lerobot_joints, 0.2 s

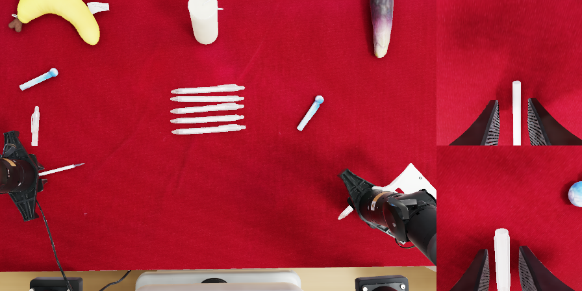R joints 6 96 -24 -7 23 65, 181 -285 24, -1 0 -100, -76 -65 1, 21. L joints 11 104 -39 3 30 -97, 243 353 22, -2 -1 -100, 97 24 -2, 20. Camera 257 -10 853, 5 0 -100, -2 -100 -1
{"right_j1.pos": 6.4, "right_j2.pos": 96.0, "right_j3.pos": -23.5, "right_j4.pos": -7.2, "right_j5.pos": 22.8, "right_j6.pos": 64.7, "right_grip.pos": 21, "left_j1.pos": 10.5, "left_j2.pos": 104.4, "left_j3.pos": -39.2, "left_j4.pos": 3.1, "left_j5.pos": 30.3, "left_j6.pos": -96.8, "left_grip.pos": 20}

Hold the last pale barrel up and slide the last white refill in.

{"right_j1.pos": 6.2, "right_j2.pos": 98.8, "right_j3.pos": -22.9, "right_j4.pos": -8.6, "right_j5.pos": 19.1, "right_j6.pos": 66.3, "right_grip.pos": 22, "left_j1.pos": 10.8, "left_j2.pos": 106.5, "left_j3.pos": -38.8, "left_j4.pos": 3.4, "left_j5.pos": 27.7, "left_j6.pos": -96.3, "left_grip.pos": 21}
